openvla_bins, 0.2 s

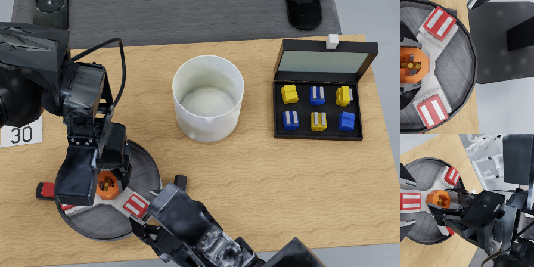R -78 119 727, -65 -24 72, 61 -73 30, 41. L -157 82 793, -1 65 76, -100 -5 2, 44. Camera 895, 0 -39 -92

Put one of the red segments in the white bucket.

123 128 135 126 127 127 96 128 128 128 128 128 128 0
